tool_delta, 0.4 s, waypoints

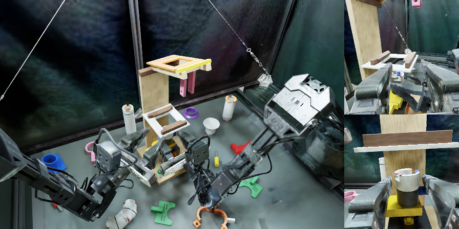R -9 516 482, -53 -27 80, 84 1 55, 45. L -42 449 411, 61 -25 75, 77 -1 -64, 45. Camera 633, 1 67 74, 100 -1 0

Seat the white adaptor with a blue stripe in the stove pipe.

R500500500500500500501 L498509501510497504501
